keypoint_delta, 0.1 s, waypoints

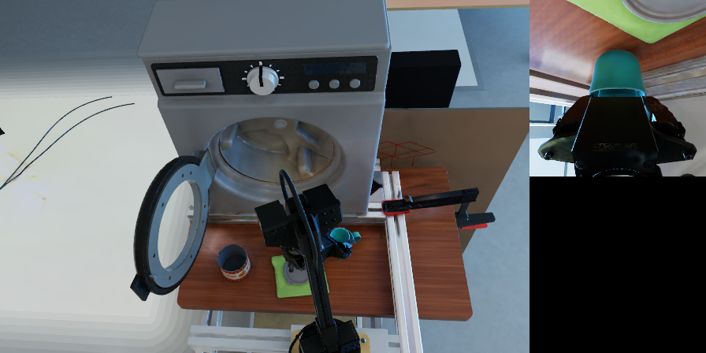R 56 858 449, 54 64 55, -72 0 70, 48. Camera 918, -9 81 58, 99 12 0

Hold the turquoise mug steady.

R489476490503501493497503500
